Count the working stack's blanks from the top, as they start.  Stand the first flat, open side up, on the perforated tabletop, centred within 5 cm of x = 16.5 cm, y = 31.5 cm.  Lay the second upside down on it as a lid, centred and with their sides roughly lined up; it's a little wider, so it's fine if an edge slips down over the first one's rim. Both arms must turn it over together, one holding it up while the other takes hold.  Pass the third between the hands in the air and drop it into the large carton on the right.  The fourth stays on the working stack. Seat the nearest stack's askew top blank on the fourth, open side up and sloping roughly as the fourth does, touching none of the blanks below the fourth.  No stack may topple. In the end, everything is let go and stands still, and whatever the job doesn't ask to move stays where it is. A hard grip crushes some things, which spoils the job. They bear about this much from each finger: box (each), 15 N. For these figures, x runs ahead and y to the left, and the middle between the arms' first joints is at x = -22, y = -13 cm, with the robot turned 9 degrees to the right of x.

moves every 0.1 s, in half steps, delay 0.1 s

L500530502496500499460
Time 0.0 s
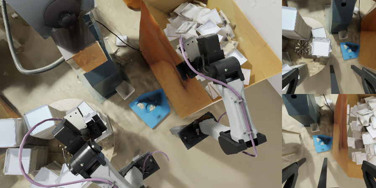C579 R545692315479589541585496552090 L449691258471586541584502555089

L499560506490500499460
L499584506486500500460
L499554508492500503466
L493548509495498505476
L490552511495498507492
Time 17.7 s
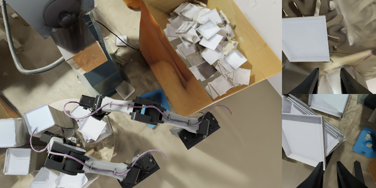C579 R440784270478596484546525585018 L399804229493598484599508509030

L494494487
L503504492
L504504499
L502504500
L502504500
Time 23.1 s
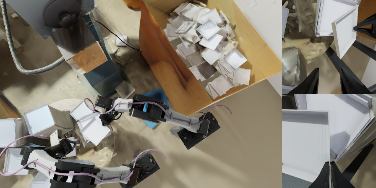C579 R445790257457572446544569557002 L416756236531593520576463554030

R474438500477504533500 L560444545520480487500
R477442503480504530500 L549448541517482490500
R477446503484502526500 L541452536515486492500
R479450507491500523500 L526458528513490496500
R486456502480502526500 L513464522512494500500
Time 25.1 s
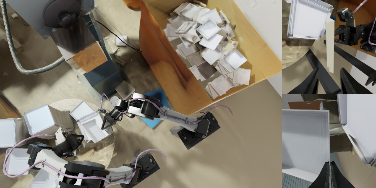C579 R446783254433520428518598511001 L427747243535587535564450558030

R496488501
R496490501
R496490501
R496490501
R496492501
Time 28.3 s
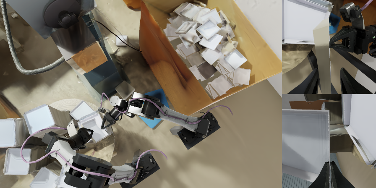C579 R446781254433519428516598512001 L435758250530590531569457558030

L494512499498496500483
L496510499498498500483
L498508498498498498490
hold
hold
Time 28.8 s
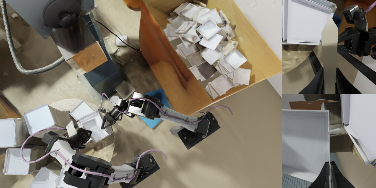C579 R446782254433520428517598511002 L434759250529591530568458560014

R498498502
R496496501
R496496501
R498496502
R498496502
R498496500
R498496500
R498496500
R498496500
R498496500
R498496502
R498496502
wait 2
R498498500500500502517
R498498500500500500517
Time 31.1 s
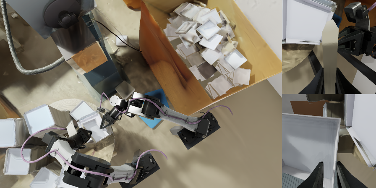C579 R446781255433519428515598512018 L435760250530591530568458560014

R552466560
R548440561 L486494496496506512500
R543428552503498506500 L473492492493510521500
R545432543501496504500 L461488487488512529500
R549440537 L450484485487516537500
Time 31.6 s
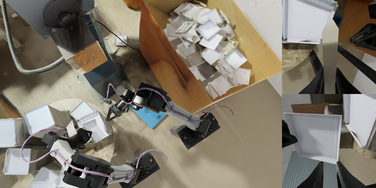C579 R455773266431519430516598511018 L434760249529592528569460560014

R551442537498494498500 L439480486486518542500
R553444538498494498500 L433478487486518544500
R539464524499494496500 L420482483483520550500
R527486506497494495500 L406484481480522556500
R519506491495494493500 L392490477479524562500
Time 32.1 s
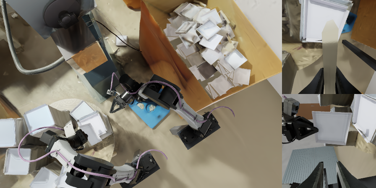C579 R462761275431519431514598512018 L429760245515597517579477557014

R514508488495496493500 L382492476477526565500
R512506489 L377496473477526565500
R509504491 L375500469477526565500
R507502493 L405498475483518550500
R503500494 L403502472481518548500
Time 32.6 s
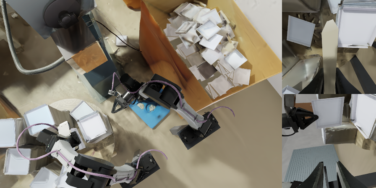C579 R464762275432519429517598511018 L414763241488599506589508545014

L395506469481518552500
L411506476484514544500
L409518471482514544500
L401524472479516548500
L412518476482512542500
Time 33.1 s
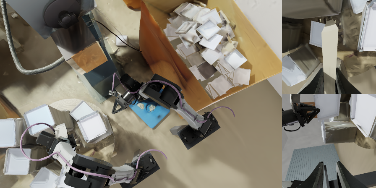C579 R464762274432519429517598510018 L404767236469595500589529534014

L413526474482512546500
L411530476483514550500
L416530478484512546500
L426542480486510544500
L431544486488510545500
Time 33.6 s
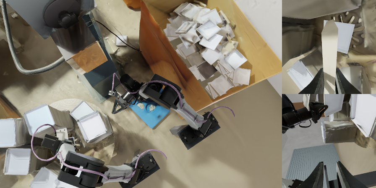C579 R464762274432519429517598510018 L396779231454589495586546522014

L437550489488508545500
L443534490491506539500
L444518494493504537500
L444506496495502538500
L450508495495500534500
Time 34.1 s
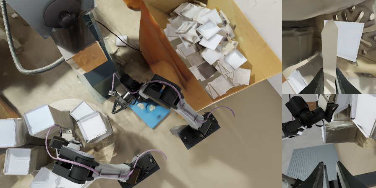C579 R464762274432519429517598511018 L393793229443582495581557514014

L463512493496500528500
L467506493496498526500
L467498493496498526500
L467496493497496524500
L469496494497496522500
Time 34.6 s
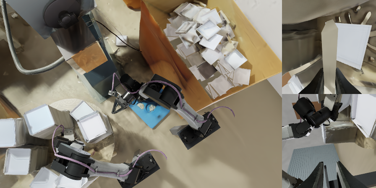C579 R464762274432519429517598511018 L391799229438578495577562511014

L471498494497496520500
L473498494497498520500
L473494494497496520500
L472488496498496518500
L475486494498496516500
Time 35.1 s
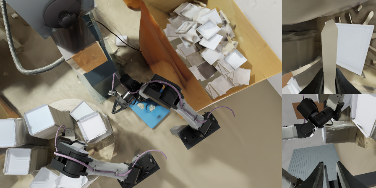C579 R464762274432519429517598511018 L391802229435576495575565510014

L476486495498496514500
L476486495498496514500
L476486495498496514500
L478486495498496514500
L482486498499496510500
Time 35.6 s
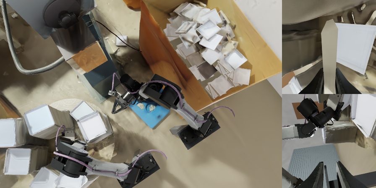C579 R464762274432519429517598511018 L390802228433574494574567510014

L486488498499498508500
L492494501
L494496501
hold
hold
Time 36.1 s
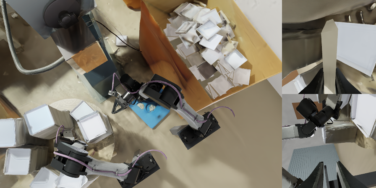C579 R464762274432519429517598511018 L387800228430571493570570510014

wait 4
L502506498
L501510494
L501514490
L499512490
L497506495
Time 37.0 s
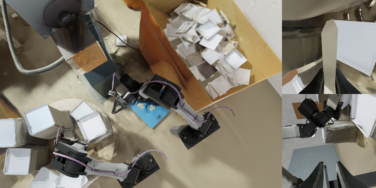C579 R464762274432519429517598511018 L388802227431572492571570510014

L496500501
L495502505
L495504505
L497508506
L499510504
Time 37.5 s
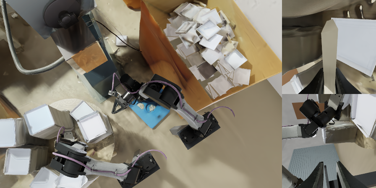C579 R464762274432519429517598511018 L388803226431571491571570510014

L499506504
L499504504
L499502504
L501502504
L501502504
L501502504
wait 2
L501498504
L501496506
L501496508
L500496512
L501498510
L499502508
L501502506
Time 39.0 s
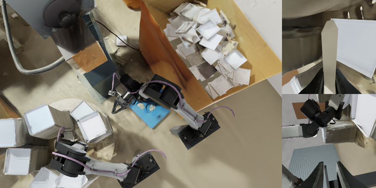C579 R464762274432519429517598511018 L387804226430571492570571510014

L503506506
L505506505
L503504505
L503502506
L503502506
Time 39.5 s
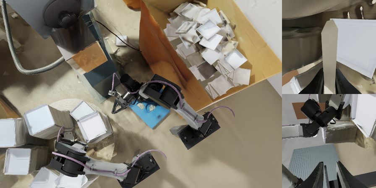C579 R464762274432519429517598511018 L387804226430571492570571510014

L503502506
L503502506
L501500504
L502500502
hold
hold
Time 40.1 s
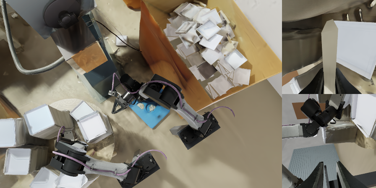C579 R464762274432519429517598511018 L387805227430571492570570510014

hold
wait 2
L500500500500500500508
L500500500500500500508
L500500500500500500505
hold
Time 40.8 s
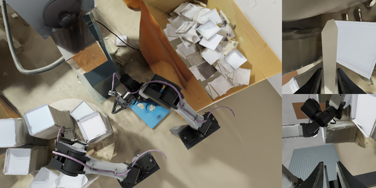C579 R464762274432519429517598511018 L387805227430571492571570510021

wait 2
L504504501500500500508
L508508501500500500508
L512512502500500500520
L514518502500500500516
L514520500500500500523
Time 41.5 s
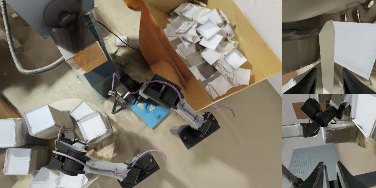C579 R464762274432519429517598511018 L388805228431572493571570510040

L514520498500500500515
L510520497500498502523
L508520497500498502516
L505522497500498502523
L499520496499498504516
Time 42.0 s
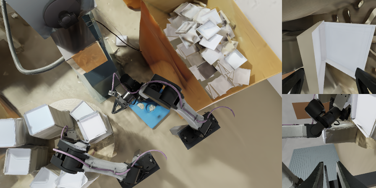C579 R464762274432519429517598511018 L390810228432573493572569510077

L494510497499498506508
L492502497
L502488498
L510476499
L514454500
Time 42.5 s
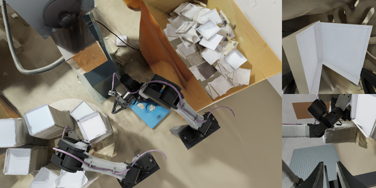C579 R464762274432519429517598511018 L391812228432573493572569510089

L508428499
L492400501501496508460
L486392500501496510460
L492426497499496506460
L503464494498498502460
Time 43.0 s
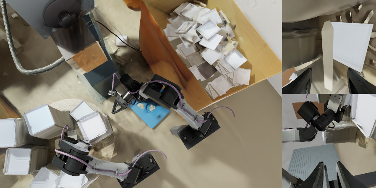C579 R464762274432519429517598511018 L392800229430571494571570510045

L509490491496498497467
L510494489496498497486
L505490493
L501488494
L499486494
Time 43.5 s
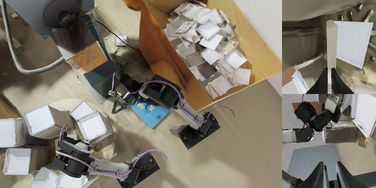C579 R464762274432519429517598511018 L394799229431572493572569510004

L494486497
L494488499
L496494499
hold
hold
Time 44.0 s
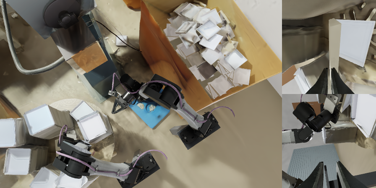C579 R464762274432519429517598511018 L393797228431572492571570510004

hold
L476504497
L452506495
L444518496
L456540494
L493570493497504490500
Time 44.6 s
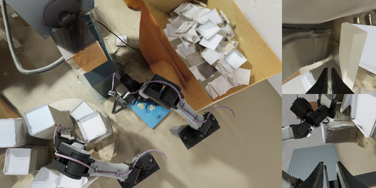C579 R464762274432519429517598511018 L385794229427568492567573512004

L513582494496504487500
L515576496497506490500
L508566501499506496500
L503560505
L503560505
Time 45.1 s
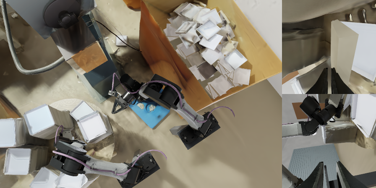C579 R464762274432519429517598511018 L385805228430571490570570511004

L506560503
L508558503
L508546501
L508544501
L510542503
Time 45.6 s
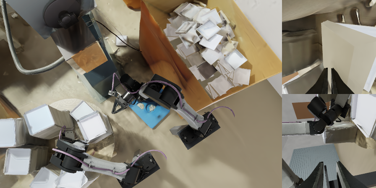C579 R464762274432519429517598511018 L386812227430571491570571511004

L510544503
L512538502
L512538504
L514538504
L514542504
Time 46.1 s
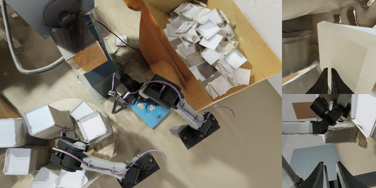C579 R464762274432519429517598511018 L386815227429570491569571511004

L516544504
L514538504501504496500
L514532504501504496500
L514528504
L512526504
